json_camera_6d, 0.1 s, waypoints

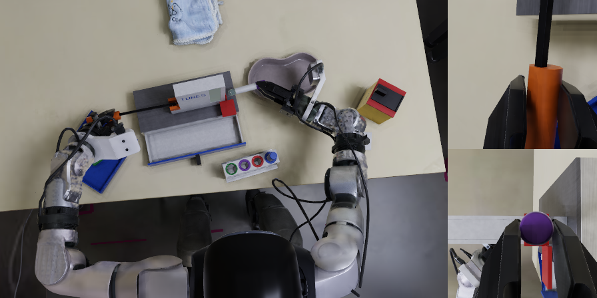R 81 -136 872, -89 -44 11, 4 15 99, 16. L -243 -70 868, 24 -60 76, 15 80 59, 18. Camera 921, 0 -15 -99
{"right": {"position": [0.081, -0.136, 0.872], "rotation": [0.455, -0.883, 0.113, 0.043, 0.148, 0.988], "gripper": 0.016}, "left": {"position": [-0.243, -0.070, 0.868], "rotation": [0.960, 0.030, -0.279, 0.146, 0.797, 0.586], "gripper": 0.018}}

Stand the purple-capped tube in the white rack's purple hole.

{"right": {"position": [0.085, -0.138, 0.872], "rotation": [0.468, -0.877, 0.109, 0.043, 0.146, 0.988], "gripper": 0.000}, "left": {"position": [-0.243, -0.070, 0.868], "rotation": [0.961, 0.024, -0.276, 0.149, 0.794, 0.589], "gripper": 0.000}}
